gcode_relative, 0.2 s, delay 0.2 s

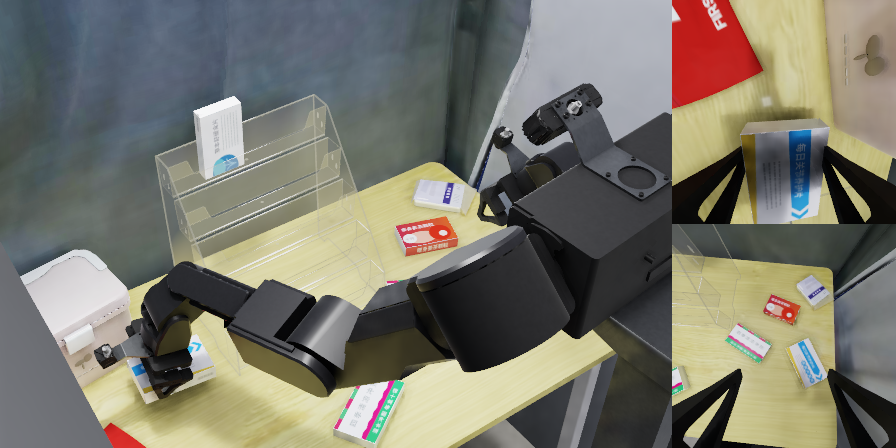R 369 -264 207, 57 0 -82, 0 -100 0, 99. L 540 345 56, 21 16 -97, 97 -17 18, 78. Camera -417 740 1270, 58 -47 -67, -63 -78 0

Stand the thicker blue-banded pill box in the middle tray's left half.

T2 G91 G1 X-0.5 Y-0.2 Z5.8 A0.4 B-0.7 C-0.8 S73.8
